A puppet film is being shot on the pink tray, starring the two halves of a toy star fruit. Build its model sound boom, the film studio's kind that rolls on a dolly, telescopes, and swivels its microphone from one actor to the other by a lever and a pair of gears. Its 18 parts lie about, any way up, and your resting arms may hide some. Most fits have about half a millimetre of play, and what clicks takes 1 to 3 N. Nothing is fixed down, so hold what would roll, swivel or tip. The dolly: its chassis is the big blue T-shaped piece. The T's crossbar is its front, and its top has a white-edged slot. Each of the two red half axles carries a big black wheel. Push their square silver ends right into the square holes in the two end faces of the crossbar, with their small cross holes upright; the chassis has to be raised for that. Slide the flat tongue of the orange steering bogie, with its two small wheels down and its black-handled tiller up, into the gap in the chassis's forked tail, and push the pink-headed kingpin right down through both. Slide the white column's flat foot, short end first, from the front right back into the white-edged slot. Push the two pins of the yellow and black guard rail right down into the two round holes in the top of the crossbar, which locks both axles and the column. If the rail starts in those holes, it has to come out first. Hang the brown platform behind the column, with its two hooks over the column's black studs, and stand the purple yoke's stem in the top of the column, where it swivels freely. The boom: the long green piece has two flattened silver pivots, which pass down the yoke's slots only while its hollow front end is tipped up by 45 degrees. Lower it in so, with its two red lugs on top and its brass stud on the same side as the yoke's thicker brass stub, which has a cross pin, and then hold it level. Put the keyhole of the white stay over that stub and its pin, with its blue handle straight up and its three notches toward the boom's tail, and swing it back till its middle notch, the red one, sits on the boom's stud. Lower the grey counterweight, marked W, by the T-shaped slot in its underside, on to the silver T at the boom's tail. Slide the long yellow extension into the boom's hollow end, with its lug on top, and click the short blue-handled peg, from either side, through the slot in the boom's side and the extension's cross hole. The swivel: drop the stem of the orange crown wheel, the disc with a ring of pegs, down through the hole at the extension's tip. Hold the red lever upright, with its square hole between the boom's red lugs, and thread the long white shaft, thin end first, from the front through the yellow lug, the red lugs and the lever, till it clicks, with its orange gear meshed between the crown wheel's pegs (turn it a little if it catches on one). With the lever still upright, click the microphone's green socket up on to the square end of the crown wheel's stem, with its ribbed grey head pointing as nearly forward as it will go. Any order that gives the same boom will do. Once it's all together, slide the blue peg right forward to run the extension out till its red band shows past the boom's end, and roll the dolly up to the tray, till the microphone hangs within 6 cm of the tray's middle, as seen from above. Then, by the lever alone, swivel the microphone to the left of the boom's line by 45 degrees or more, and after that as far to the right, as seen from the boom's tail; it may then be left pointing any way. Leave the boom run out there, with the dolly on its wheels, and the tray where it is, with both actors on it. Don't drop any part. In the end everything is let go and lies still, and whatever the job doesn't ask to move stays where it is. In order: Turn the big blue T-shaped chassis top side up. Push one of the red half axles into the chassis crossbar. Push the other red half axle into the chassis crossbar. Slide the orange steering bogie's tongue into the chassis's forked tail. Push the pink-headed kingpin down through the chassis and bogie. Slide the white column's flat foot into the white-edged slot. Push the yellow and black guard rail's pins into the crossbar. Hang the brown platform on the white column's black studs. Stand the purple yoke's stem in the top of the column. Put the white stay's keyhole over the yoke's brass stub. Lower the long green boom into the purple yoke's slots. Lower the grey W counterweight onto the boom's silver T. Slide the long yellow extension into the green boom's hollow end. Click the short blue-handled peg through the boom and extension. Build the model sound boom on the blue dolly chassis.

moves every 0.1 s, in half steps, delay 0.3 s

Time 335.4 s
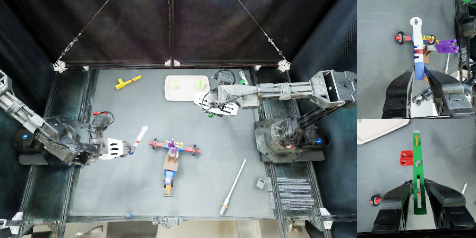C566 R532697349504597525595505468018 L458695309559574532580441489017

R478482499487494510490 L530460496488496486490
R478482499487494510490 L531460498487496486490
R478482499488494508490 L529462497487496486490
R477480499487494510490 L529462497487498486490
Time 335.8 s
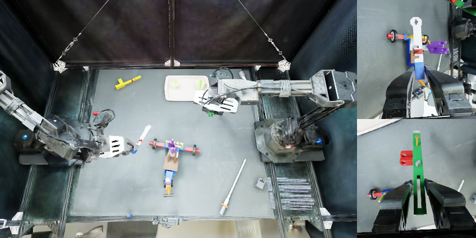C566 R531696348502599516596502473018 L462690309563572529576435495017

R478484499487494510490 L529462497488498486490
R478484501489492510490 L530460496488498486490
R478482501489492510490 L530460496487496486490
R476480500488492512490 L530460496487496486490
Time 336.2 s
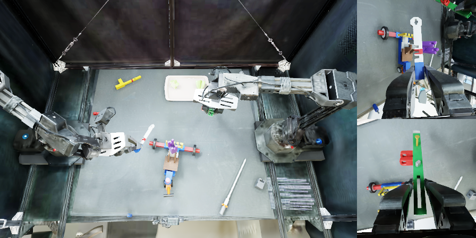C566 R530694347500600508597502477018 L466686308567569526572430501017

R477482499489494510490 L529462497488496486490
R477480499488492512490 L528462497490498489490
R477482499486492513490 L529462497491498490490
R476482500486492513490 L529462497493498491490
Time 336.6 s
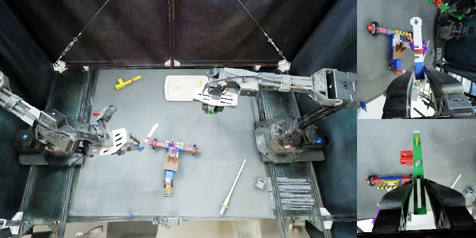C566 R529693346498600500598502482018 L470681308571567523567426507017

R475480502486492513490 L530464496493500491490
R476478500487492514490 L528468495494500493490
R473478497481486518490 L520478498
R469474495474480524490 L515488500
